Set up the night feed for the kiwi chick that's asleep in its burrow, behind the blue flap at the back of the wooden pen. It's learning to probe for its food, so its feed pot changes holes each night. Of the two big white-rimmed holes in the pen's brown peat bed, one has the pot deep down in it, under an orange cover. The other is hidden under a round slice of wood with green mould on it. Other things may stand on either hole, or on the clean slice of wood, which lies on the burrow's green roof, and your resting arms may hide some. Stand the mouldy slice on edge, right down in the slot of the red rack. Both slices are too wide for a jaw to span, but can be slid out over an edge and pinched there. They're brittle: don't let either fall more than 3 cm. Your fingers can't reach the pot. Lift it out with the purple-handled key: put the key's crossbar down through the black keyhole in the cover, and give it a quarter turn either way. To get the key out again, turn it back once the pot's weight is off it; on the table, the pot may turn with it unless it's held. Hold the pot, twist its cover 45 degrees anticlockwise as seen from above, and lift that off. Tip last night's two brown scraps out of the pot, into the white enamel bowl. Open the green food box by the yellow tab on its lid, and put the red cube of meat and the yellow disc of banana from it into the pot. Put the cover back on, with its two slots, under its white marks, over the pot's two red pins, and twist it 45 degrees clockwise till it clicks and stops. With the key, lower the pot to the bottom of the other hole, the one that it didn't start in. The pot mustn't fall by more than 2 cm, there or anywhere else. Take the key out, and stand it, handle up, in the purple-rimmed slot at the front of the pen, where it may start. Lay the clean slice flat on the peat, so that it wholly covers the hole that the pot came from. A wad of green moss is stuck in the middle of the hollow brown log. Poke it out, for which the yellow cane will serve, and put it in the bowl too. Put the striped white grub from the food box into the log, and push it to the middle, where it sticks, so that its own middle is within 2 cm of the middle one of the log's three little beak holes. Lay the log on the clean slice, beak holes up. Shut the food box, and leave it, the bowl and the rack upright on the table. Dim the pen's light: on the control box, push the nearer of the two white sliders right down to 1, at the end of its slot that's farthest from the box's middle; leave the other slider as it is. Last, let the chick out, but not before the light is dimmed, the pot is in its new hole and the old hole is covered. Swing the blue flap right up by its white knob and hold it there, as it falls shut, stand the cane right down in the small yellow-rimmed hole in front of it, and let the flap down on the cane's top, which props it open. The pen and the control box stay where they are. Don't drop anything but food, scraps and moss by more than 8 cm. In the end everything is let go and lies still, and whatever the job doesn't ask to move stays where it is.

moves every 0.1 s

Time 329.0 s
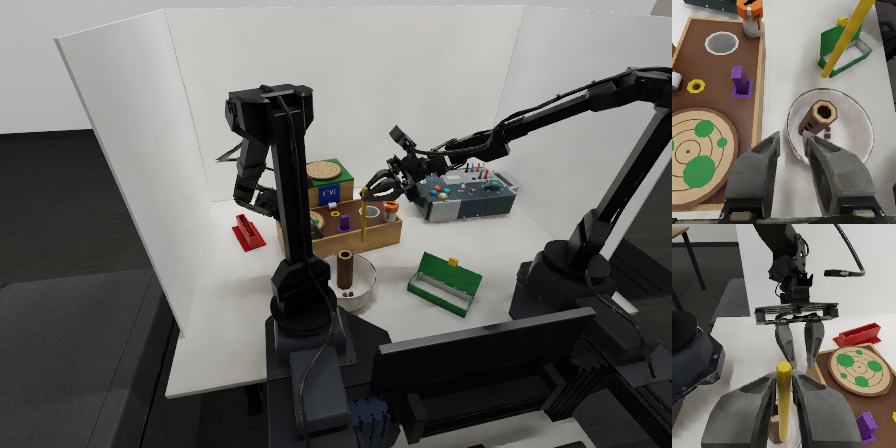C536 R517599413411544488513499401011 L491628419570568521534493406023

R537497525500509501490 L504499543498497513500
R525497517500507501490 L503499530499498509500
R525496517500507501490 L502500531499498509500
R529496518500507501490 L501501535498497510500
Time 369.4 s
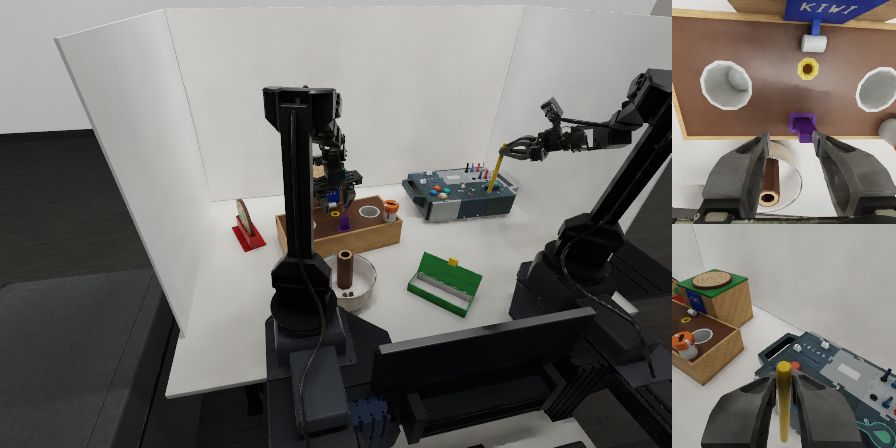C536 R618595470428541556439500421011 L502629443503600507593495537045

L513498500496502501500
L512498500497502501500
L512498499497502501500
L512498500497502501500
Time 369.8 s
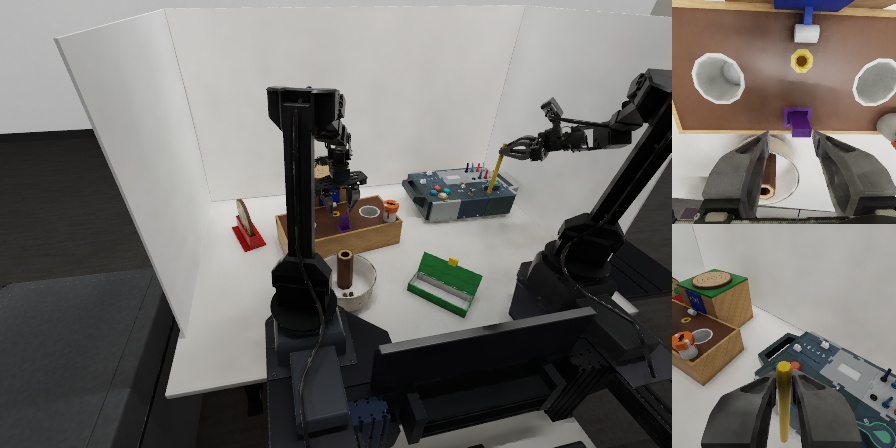C536 R618595470428541556439500421011 L505629443502600502593498536045

L510498500498502501500
L507499501
L505498501
L504498502
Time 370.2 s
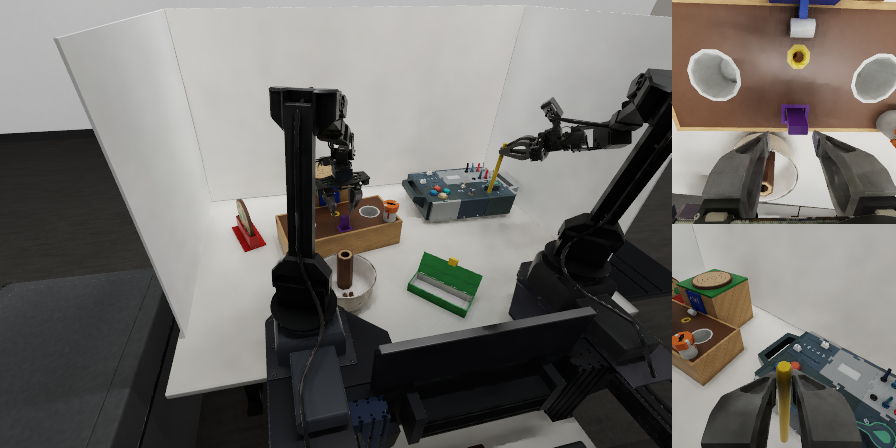C536 R618595470428541556439500421011 L506629442501600501593499536045

L504498502
L504498502
L504499502
L504499502
L504499502
L504498502
L504498502
L504499501
L503499501
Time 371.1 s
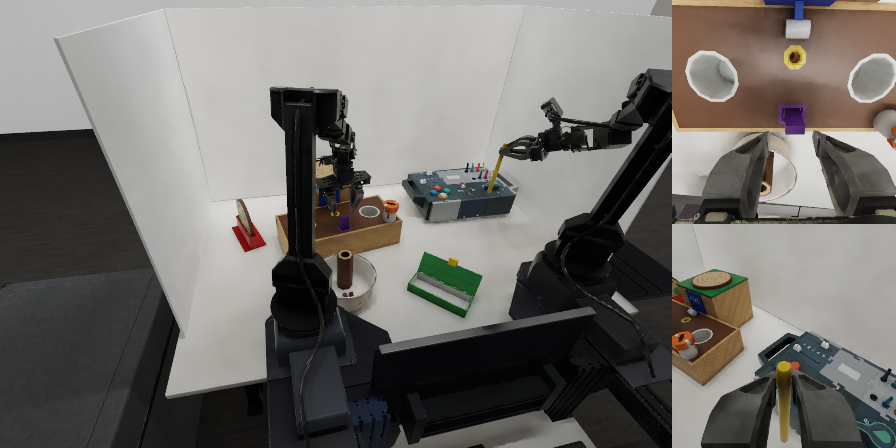C536 R618595470428541556439500421011 L507629443501600501594499535045

hold
hold
hold
L501507500
L501514500
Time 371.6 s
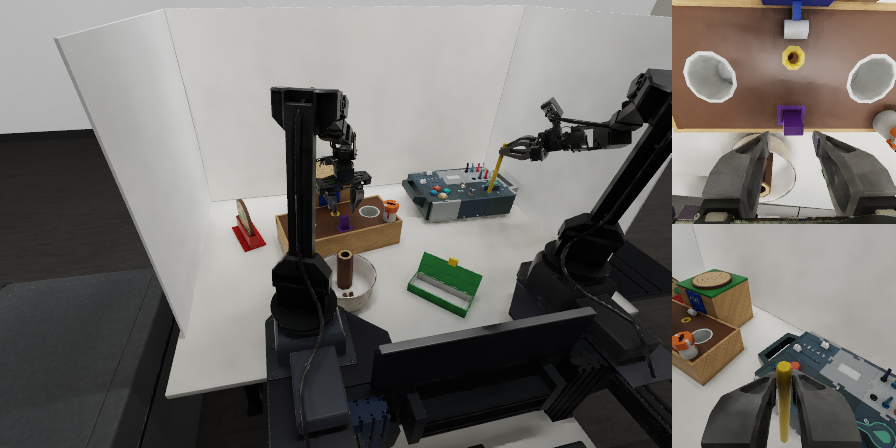C536 R618595470428541556439500421011 L508630443501600501594499535045

L501516500
L500512498
L500512496
L499512496
